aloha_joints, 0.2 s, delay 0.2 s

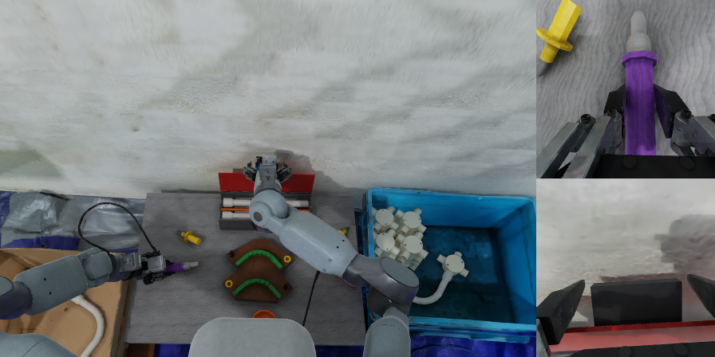R joints -8 73 -40 76 83 -18 57, 728 -29 343, 82 0 -57, -1 -100 0, 99. L joints -21 -28 107 -86 -44 -13 19, 434 263 177, 26 -54 -80, -96 -21 -17, 26. Camera -16 -6 1555, 49 -2 -87, 0 -100 2
[-0.366, -0.482, 1.872, -1.498, -0.764, -0.219, 0.338, 0.26, -0.136, 1.270, -0.702, 1.322, 1.448, -0.323, 0.991, 0.98]

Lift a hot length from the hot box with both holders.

[-0.366, -0.482, 1.872, -1.498, -0.764, -0.219, 0.338, 0.00, -0.184, 1.146, -0.673, 1.649, 1.516, -0.374, 1.187, 0.57]
